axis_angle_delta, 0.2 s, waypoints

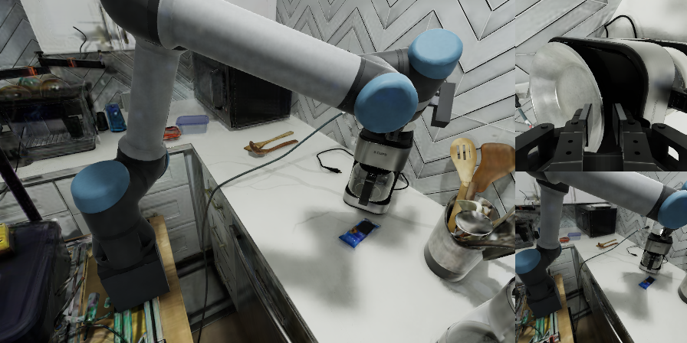R 704 -177 286, 50 42 -76, -58 -48 -66, 20. Camera 98 -566 570, 39 73 -56, 89 -46 1

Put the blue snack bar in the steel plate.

position: -0.6 -0.5 1.0; rotation: -0.24 -0.92 0.32 0.1; gripper: 2.0
